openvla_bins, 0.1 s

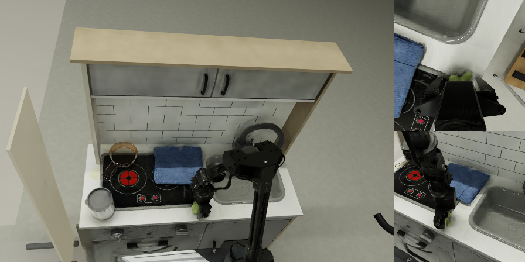R 0 219 957, -15 62 77, 49 72 -49, 56. Camera 887, 15 -63 -76

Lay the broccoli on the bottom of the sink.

128 127 128 128 127 128 255
